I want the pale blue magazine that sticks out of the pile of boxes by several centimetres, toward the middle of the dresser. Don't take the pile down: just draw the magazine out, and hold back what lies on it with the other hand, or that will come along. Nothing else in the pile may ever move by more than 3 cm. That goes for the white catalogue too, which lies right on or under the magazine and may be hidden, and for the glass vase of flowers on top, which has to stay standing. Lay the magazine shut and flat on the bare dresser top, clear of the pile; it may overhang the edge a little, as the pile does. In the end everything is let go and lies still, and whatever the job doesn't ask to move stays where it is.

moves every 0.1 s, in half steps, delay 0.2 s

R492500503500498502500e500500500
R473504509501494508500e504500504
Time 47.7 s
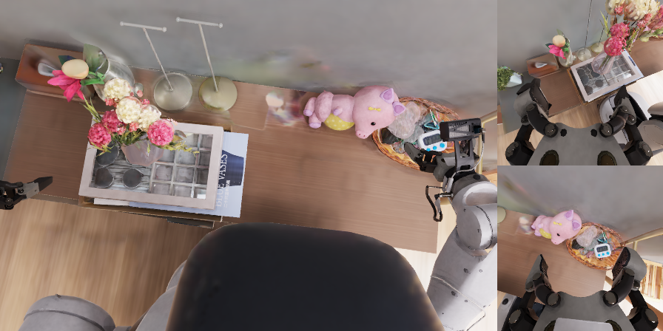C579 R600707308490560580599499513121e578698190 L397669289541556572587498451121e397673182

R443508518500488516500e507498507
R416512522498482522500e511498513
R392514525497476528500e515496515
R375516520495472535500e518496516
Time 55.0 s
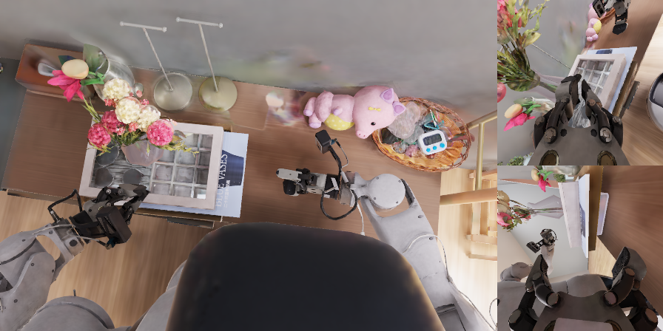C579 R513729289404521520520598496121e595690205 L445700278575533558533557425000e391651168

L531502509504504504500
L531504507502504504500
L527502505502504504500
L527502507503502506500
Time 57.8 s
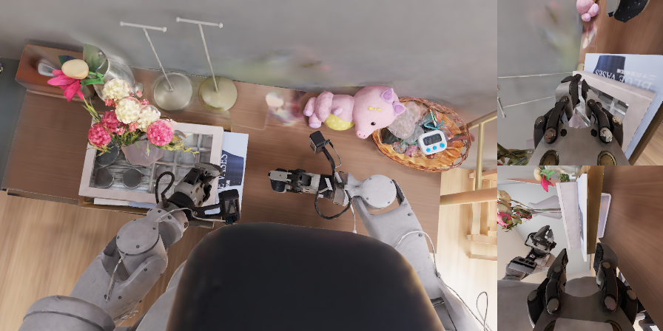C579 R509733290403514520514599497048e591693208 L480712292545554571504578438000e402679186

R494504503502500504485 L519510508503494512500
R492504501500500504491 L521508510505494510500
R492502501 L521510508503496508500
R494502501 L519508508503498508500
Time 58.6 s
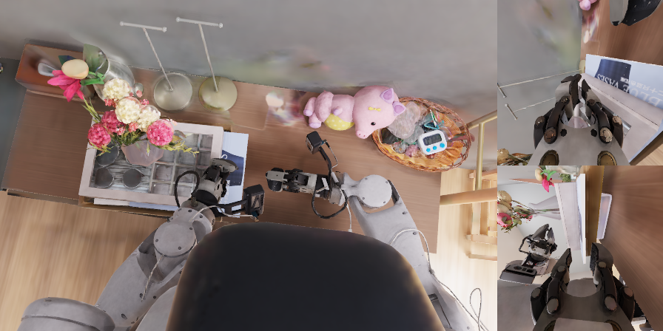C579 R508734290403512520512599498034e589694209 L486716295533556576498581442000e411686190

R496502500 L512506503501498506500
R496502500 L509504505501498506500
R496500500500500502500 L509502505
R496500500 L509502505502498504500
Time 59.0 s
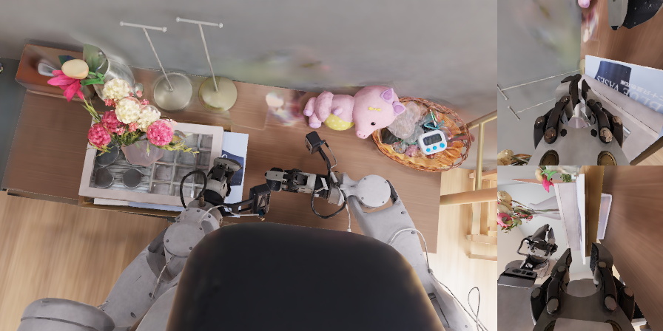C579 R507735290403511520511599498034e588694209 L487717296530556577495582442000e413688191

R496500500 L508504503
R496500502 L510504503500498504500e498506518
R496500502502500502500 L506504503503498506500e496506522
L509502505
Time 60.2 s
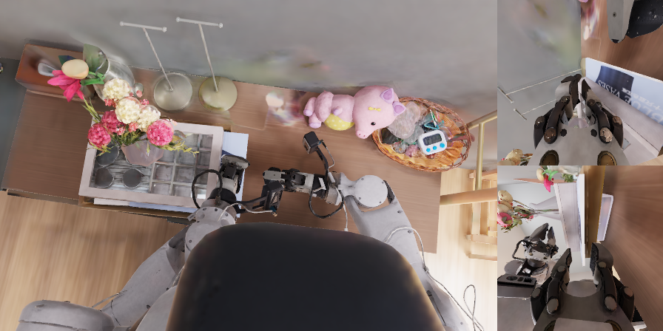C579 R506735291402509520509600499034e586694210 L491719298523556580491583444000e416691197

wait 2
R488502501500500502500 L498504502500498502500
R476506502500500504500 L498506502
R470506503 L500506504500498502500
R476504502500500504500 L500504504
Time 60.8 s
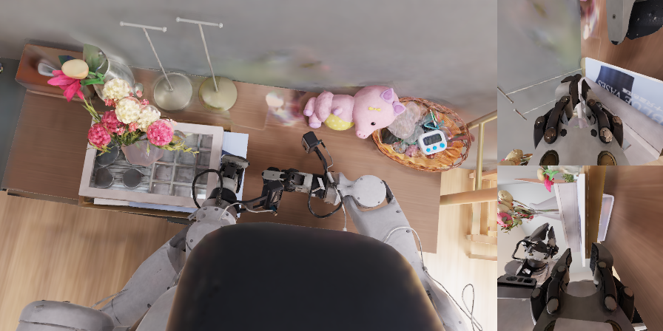C579 R505735291402508520508600499034e585695211 L491720298522556580491583444000e417691198

R476504504 L500506504
R474506505500500504500 L500506504498498502500
R470504503 L500506504e499504514
R476506502500502504500 L500504504e495502515
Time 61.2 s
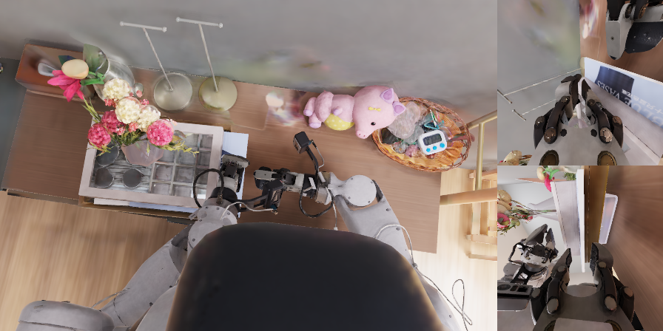C579 R500737291402505520505600499034e582696212 L491721299520557580490582444000e417692198

R476502502 L500506504
R472502505 L500508504498498502500
R472500503 L500508504
R474500503 L501510506500498502500
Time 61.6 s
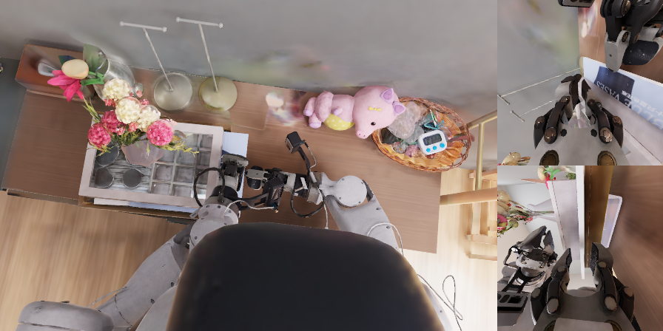C579 R494737292402503521503600500034e578697214 L491723300519557580490582443000e417692200

R472502503 L499512506500498502500
R482500502 L500506504
R486500501 L500506504498498502500
R484502504 L499510506
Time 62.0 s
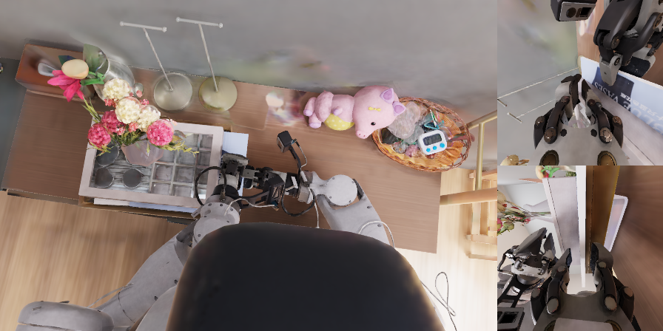C579 R489737292402503521503600500034e575697215 L490725301517558580489581443000e418693201

R486500503500500498466 L501506506
R496500500498500500466
R500500500500500500479
R500500502500500500492
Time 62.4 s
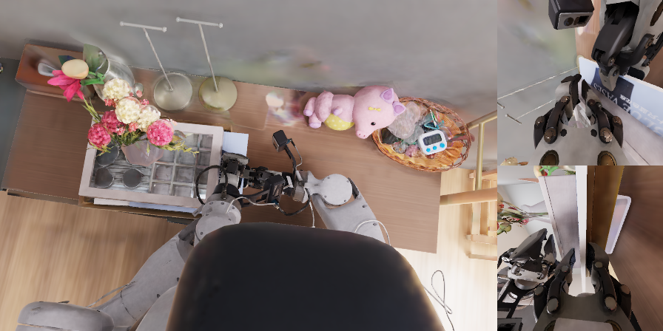C579 R487737293402504521504600499008e574697215 L490726301516559579489581442000e419693201

R500498502500500500492
R500498502500500500492
L498510500
L498518500
L496520498
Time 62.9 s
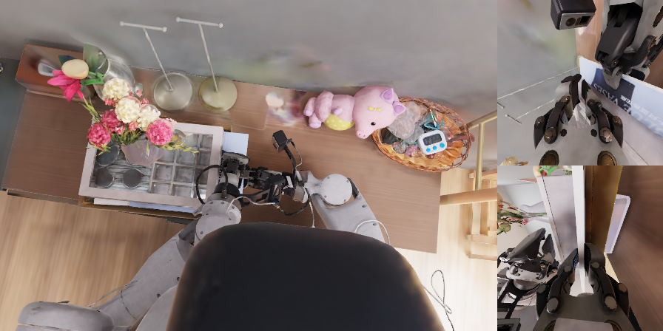C579 R487738293402504520504600499008e574697215 L491727301516559579489581442000e419693201

L496518500
L496518500
L496516500
L492510501
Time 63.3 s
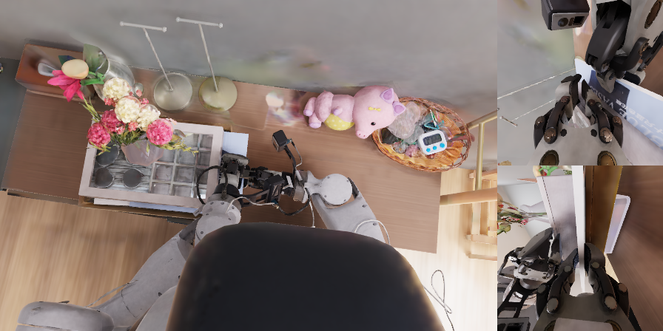C579 R487738293402504520504600499008e574697215 L490730301516559579489581442000e419693201

L490506501
L488506501
R504498500 L494504499
R508498499 L496502496
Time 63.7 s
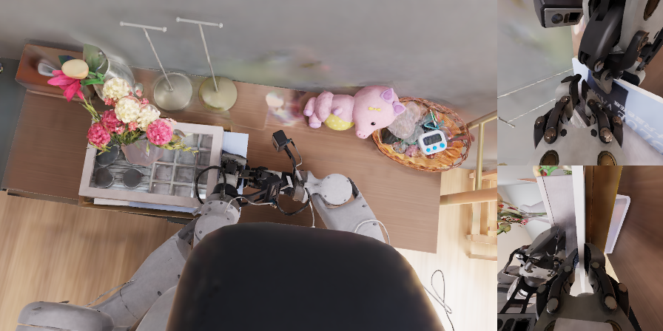C579 R487738293402504520504600499008e574697215 L489732302516559579489581442000e418693202

R510498499
R512502499
R512502499
R514504499
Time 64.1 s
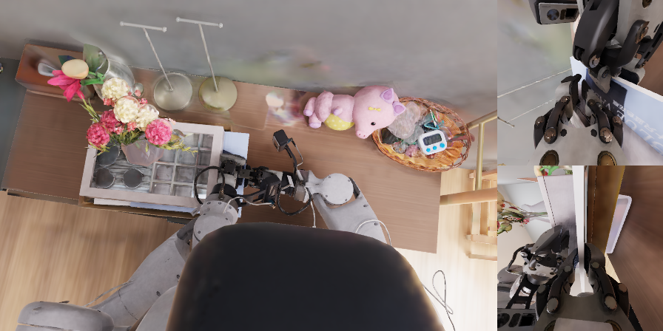C579 R487737293402504520504600499008e574697215 L489732302516559579489581442000e418692201

R516504498
R516506498
R516506498 L498500500
R518506498
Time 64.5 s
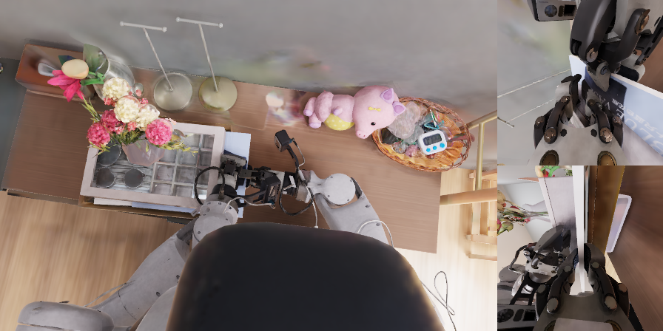C579 R489736292402503520503600500008e575697215 L489732301516559579489581442000e417692201

R518506500
R514506501
R512506501
R510506501
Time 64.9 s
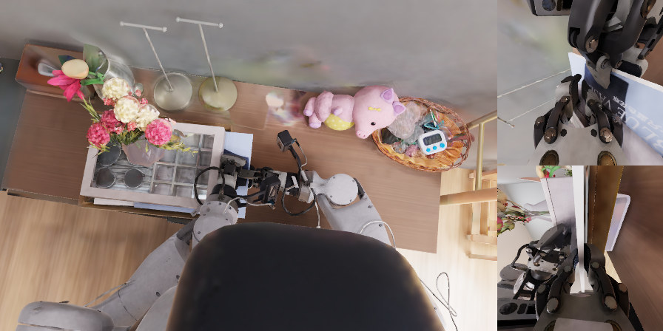C579 R490736292402503520503600499008e576697214 L489732301516559579489581442000e417692201

R510508501
R510508501
R510508501
R510506501
R508506501
R508508501
R508508501
R508506501
R508506501
R508508501
R508508501
R520508500 L500496502
R532508497 L500494502
R526508497 L500496502
R526508497 L502494500
R532506497 L502494500
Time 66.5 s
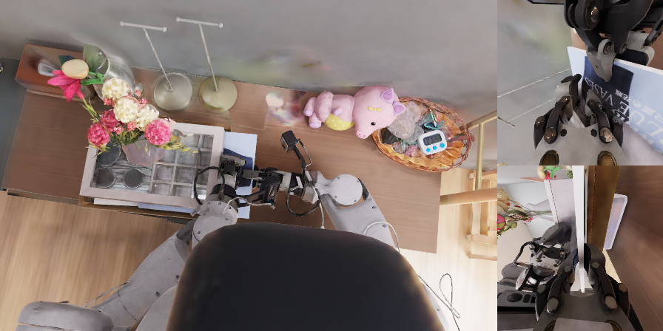C579 R493736292402503520503600500008e578697214 L488732302516559579489581442000e417692201

R526506499 L502496500
R526508499 L502496500
R532508497 L502494500
R540508496 L502496500
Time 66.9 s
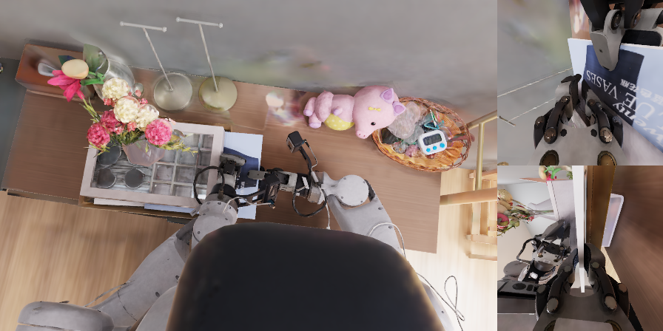C579 R496736291402503520503600500008e579696213 L488731302516559579489581442000e417692201

R540508496
R528508497
R526508497
R532506497
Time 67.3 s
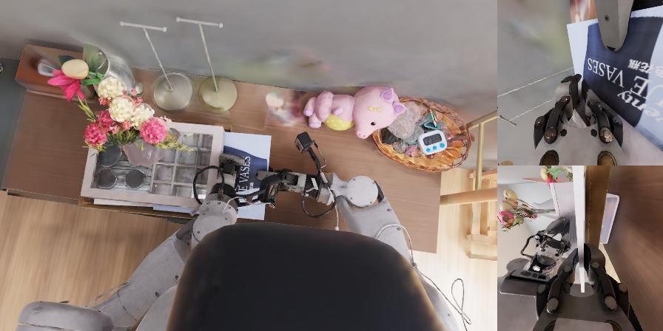C579 R502736291402503520503600500008e582696212 L488730302515559579489581442000e417692201

R536506497
R536508497
R536508495
R536508495
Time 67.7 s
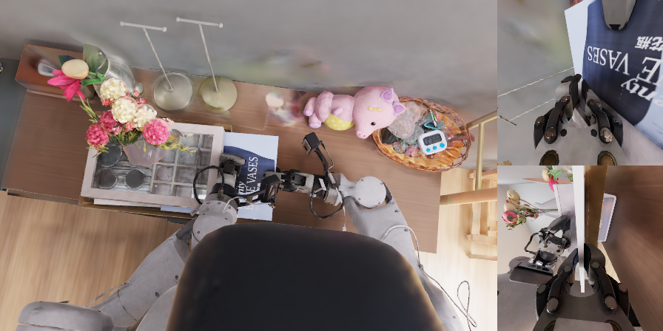C579 R507736290402503520503600500008e584695212 L488730302516559579489581442000e417692201

R528508497
R528508497
R532508497
R536508497
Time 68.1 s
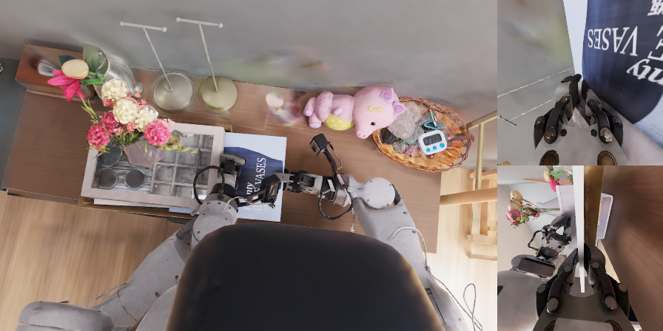C579 R512736290402503520503600500008e586694211 L488730302516559579489581442000e417692201

R528506497
R528506497
R532506495 L500502500
R536506497e524488502
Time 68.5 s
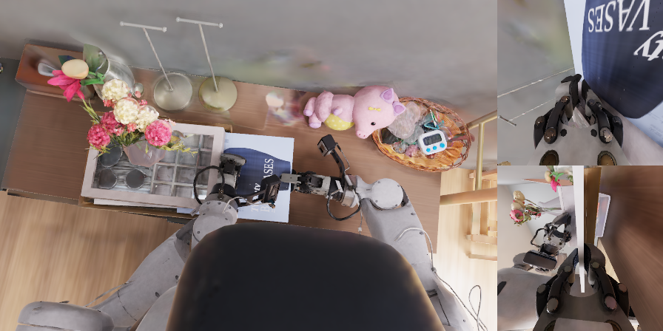C579 R517736289402503520503600500008e589693211 L488730302516559579489581442000e417692201

R528508497e520488504
R528508497
R530506495
R536506495
